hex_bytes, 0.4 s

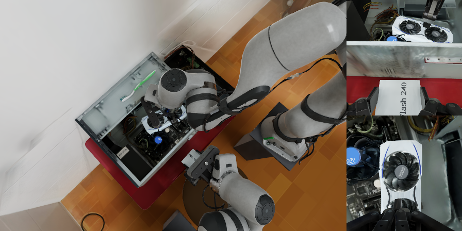R -26 892 240, -9 100 -1, -45 -3 89, 0. L 72 847 49, -44 80 40, 69 1 73, 69. Camera 997, 0 97 26, 100 0 0

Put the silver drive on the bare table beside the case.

8047FF7FF800800800FFF7C499799A7FD8847FBB02
